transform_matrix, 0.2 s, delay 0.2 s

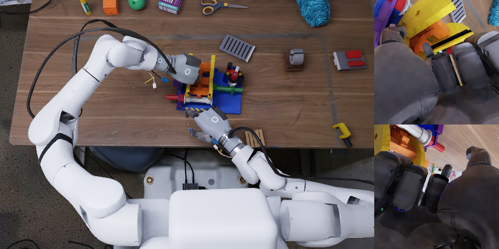R 342 38 137, 30 44 -85, -91 -14 -40, 34, tips -58 -146 230, -56 -188 230, -25 -142 130, -7 -151 124, 12 -154 121. L 521 41 157, 57 -8 -82, -11 -99 2, 35, tips -55 143 227, -55 187 228, -20 146 129, -1 148 123, 18 153 118. Camera -14 54 1279, 29 -1 -96, -2 -100 0
right matrix: 0.296 -0.906 0.302 0.342 -0.888 -0.145 0.436 0.038 -0.352 -0.397 -0.848 0.137; gripper: 0.034; thumb: -0.058 -0.146 0.230; index: -0.056 -0.188 0.230; middle: -0.025 -0.142 0.130; ring: -0.007 -0.151 0.124; little: 0.012 -0.154 0.121
left matrix: 0.812 -0.113 0.572 0.521 -0.083 -0.993 -0.079 0.041 0.578 0.016 -0.816 0.157; gripper: 0.035; thumb: -0.055 0.143 0.227; index: -0.055 0.187 0.228; middle: -0.020 0.146 0.129; ring: -0.001 0.148 0.123; little: 0.018 0.153 0.118

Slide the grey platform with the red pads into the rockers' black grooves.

right matrix: 0.274 -0.910 0.310 0.360 -0.919 -0.153 0.362 -0.023 -0.282 -0.384 -0.879 0.160; gripper: 0.043; thumb: -0.059 -0.145 0.230; index: -0.057 -0.190 0.230
left matrix: 0.812 -0.113 0.572 0.521 -0.083 -0.993 -0.079 0.041 0.577 0.017 -0.816 0.157; gripper: 0.038
